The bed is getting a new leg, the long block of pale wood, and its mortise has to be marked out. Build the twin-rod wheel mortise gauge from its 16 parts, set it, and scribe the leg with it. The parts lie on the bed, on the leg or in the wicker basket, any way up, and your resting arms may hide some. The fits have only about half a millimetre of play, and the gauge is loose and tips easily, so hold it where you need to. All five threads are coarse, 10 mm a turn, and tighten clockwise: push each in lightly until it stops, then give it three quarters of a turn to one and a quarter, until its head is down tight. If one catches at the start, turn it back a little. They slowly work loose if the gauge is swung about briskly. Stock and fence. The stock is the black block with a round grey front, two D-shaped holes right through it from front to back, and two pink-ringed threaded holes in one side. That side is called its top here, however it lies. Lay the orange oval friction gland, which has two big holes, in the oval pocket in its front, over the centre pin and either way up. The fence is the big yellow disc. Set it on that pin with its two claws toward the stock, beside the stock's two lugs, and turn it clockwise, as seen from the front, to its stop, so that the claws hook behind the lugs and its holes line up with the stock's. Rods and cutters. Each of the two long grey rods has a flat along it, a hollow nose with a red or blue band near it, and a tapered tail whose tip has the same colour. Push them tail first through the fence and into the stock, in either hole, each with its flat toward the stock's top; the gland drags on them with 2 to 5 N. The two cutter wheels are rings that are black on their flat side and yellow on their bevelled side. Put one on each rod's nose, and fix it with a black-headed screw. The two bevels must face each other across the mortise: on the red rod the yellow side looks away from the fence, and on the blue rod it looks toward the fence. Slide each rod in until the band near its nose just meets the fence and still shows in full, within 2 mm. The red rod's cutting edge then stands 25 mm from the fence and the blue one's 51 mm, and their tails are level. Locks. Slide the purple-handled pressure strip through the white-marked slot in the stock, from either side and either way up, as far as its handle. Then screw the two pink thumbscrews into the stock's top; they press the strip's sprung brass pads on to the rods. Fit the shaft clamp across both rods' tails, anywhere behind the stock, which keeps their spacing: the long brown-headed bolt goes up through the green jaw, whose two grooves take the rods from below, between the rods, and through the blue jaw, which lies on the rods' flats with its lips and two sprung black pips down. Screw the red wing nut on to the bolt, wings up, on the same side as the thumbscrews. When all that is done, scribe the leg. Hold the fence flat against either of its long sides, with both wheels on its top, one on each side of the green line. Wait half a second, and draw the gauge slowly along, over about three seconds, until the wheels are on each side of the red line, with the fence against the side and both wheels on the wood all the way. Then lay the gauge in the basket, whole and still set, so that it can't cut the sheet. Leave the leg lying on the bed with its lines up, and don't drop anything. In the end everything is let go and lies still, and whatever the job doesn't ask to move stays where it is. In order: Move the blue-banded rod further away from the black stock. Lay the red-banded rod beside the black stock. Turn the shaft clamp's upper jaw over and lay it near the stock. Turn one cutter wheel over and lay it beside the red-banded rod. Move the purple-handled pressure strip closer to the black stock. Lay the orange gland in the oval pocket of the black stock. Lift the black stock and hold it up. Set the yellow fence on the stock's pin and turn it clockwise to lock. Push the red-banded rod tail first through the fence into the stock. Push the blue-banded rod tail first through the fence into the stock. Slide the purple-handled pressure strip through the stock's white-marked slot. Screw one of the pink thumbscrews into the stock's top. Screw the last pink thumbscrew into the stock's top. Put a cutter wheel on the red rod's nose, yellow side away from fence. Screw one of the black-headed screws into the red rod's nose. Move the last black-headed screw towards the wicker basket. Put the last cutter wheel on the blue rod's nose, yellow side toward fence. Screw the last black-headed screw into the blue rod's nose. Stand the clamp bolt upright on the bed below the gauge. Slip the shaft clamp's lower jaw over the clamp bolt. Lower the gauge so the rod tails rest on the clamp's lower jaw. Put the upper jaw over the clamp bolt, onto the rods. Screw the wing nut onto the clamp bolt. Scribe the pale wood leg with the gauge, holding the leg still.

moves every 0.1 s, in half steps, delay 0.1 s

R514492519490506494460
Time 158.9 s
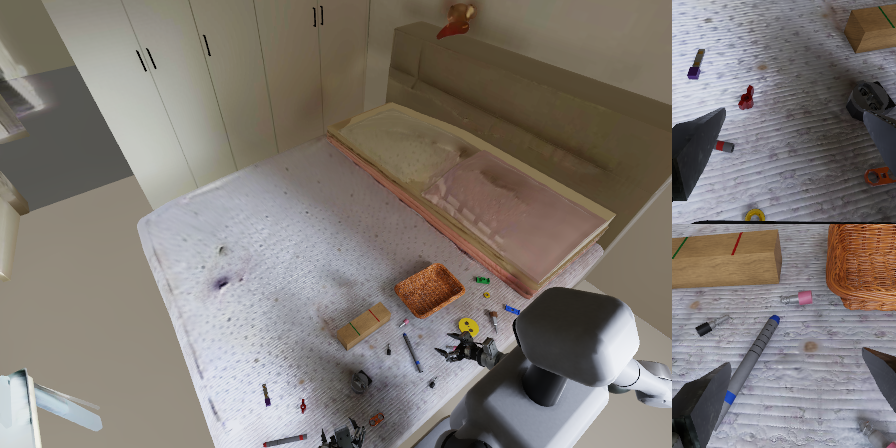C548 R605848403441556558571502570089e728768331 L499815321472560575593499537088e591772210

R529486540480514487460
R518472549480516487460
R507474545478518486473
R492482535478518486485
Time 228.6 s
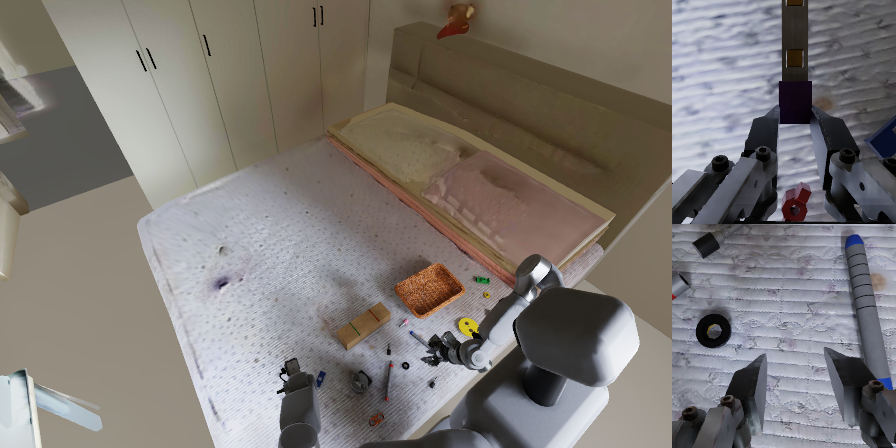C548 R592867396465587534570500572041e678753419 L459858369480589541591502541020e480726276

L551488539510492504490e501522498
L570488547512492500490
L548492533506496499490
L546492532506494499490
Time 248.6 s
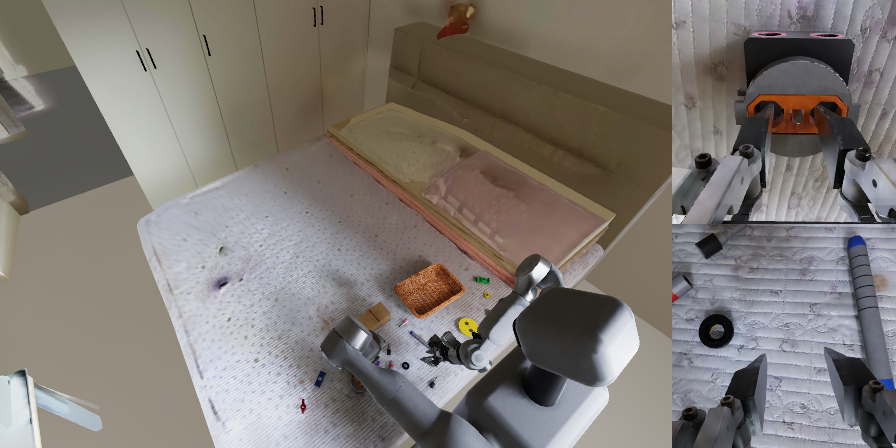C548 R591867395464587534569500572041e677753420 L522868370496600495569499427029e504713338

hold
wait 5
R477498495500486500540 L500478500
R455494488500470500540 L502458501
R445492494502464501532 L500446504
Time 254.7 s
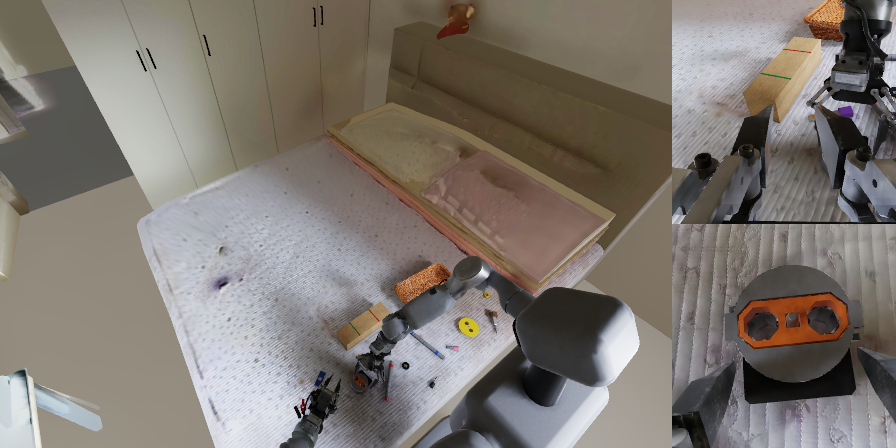C548 R527876372464587465431500572079e621751417 L500823359538534586588515455029e488724243

R501500506500500500470
R503502502500500500481
R503502502501500498481
R503502502501500498481
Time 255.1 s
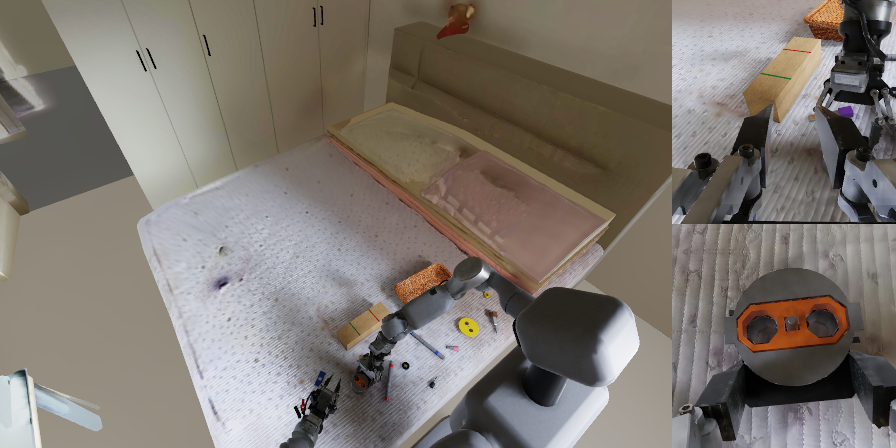C548 R527876372464587465431501573064e622752417 L500823359538534586588515455029e488724243

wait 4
R502482501 L512498510501500498540
R502464501 L524496518502502497540
R494444501 L532496520503504495540
R489434502 L529494521503504495525
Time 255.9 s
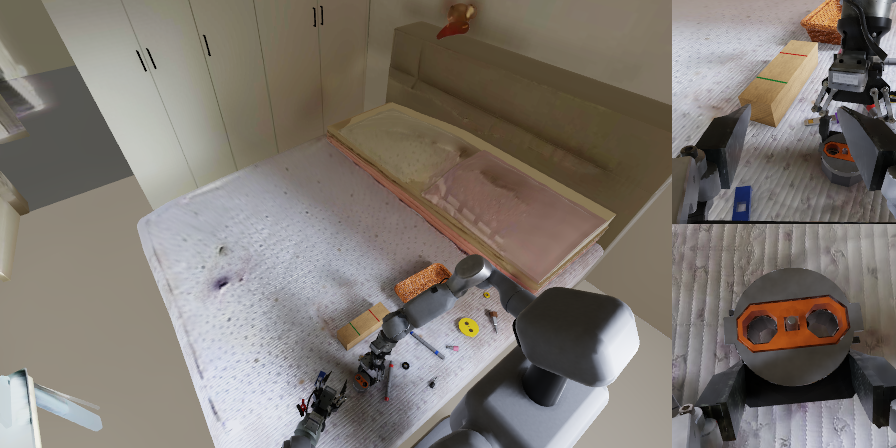C548 R528872372466588466431501573064e623749418 L503823360540533586588514454064e488725244

R485424509490492512490e535478520 L527496522503504495514e499520502
R484420518483484520490e547484520 L524494522505502496505e501522498
R487442525488490516490 L515496514
R485442528489490517490 L517498511501502498500
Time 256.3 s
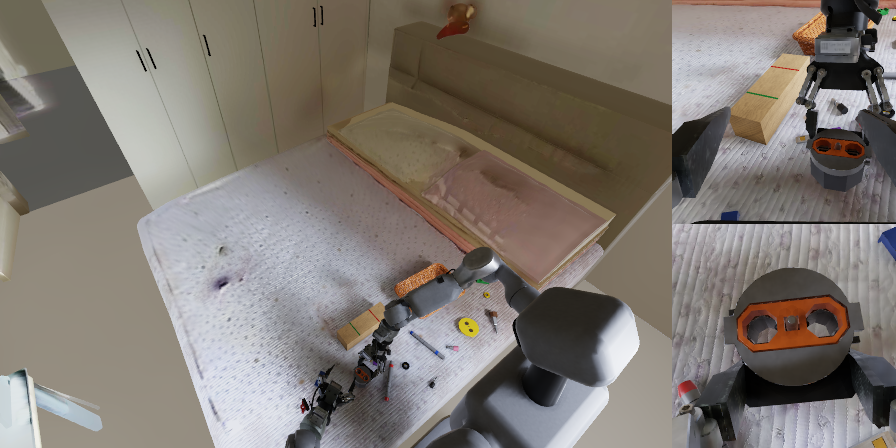C548 R528860374462582457426501568064e629745422 L508822364542529586587513452083e487728246

R483430523486484522490 L520496517502504497500
R482438531488488519490 L518496516
R482438531488488519490 L515500514e501516498
R484430525486486522490 L515500514501502498500e502520497
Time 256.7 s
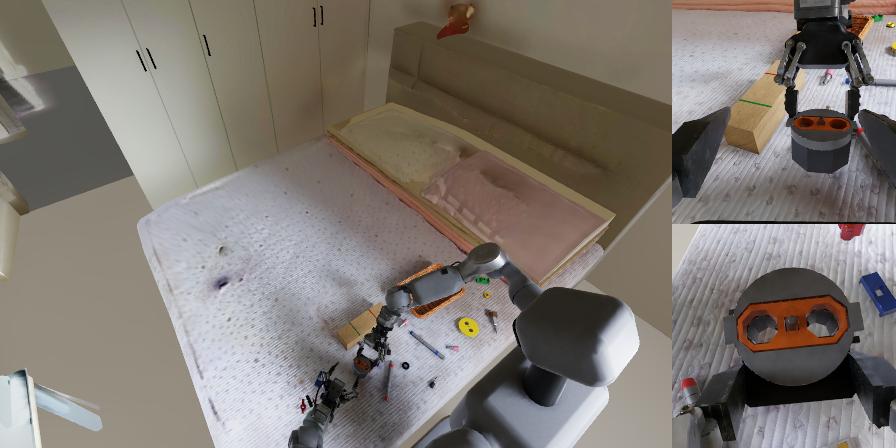C548 R526848378458573445420498559064e633742424 L512821367544528585586512451083e486729247

R485438531490490520490 L513496513
R485446528492494516490e518508502 L507500511
R485452519490494515490e514512500 L507500511
R489458514491494514490 L507500511
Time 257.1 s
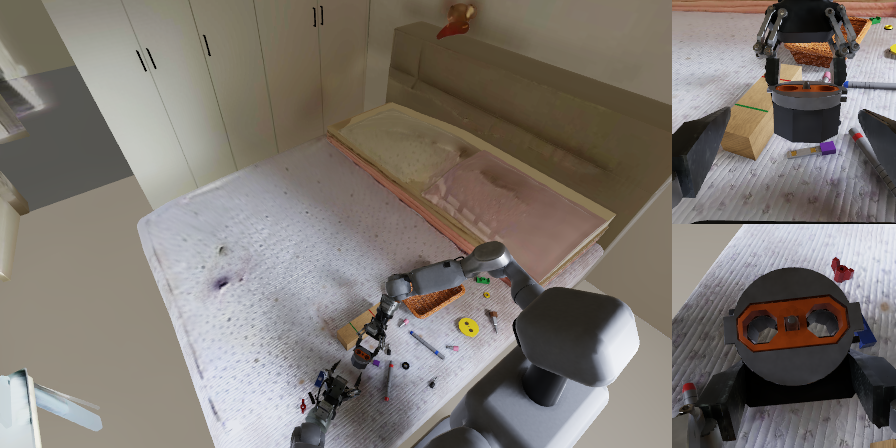C548 R525837382455563437415493553064e636742424 L514821369545528585586512450083e487731247

R493468512494496510490 L506500509e502514497
R489472510494496510490 L505500508e504516493
R490476508495496508490 L502500504
R491480506496498507490
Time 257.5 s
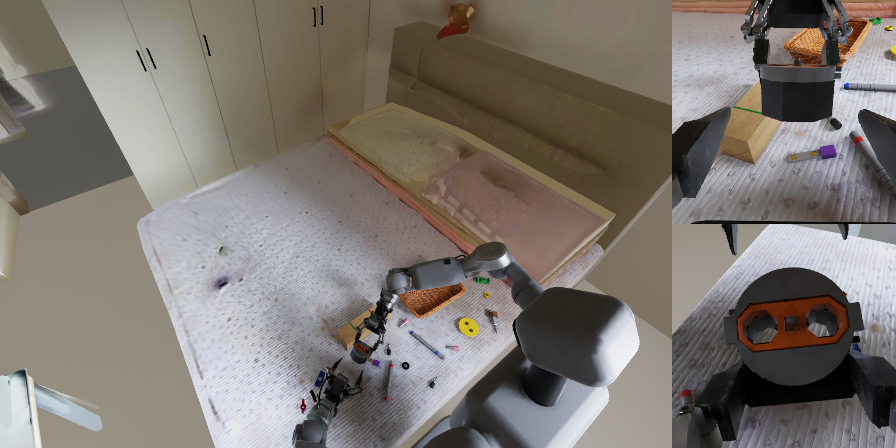C548 R524832384454557433414490550064e637743424 L515822370545527585586512450083e487733247

R493482500497498505490 L501500503
R494490498 L503500507
R494492498 L505502510
R495492497 L509502513e503516499
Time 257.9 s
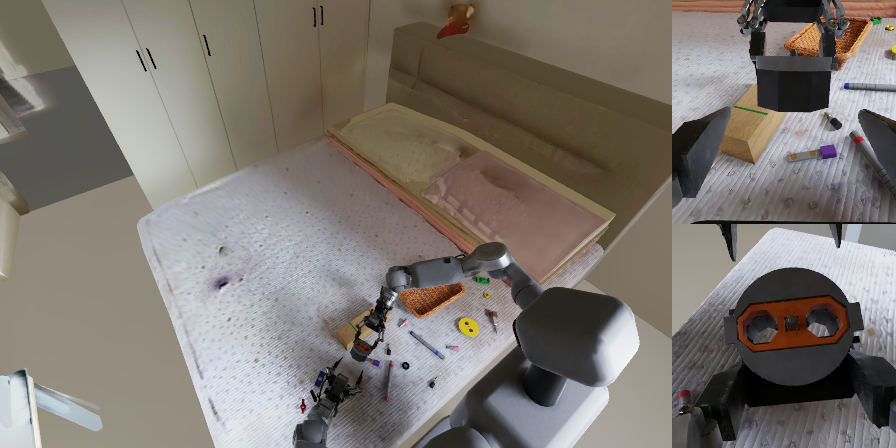C548 R524831385453556432414489550064e637743424 L515822370545528585586512450083e487733247

R495492497 L508502510e504518498
R493490496 L506498506
R497494498
R498496499
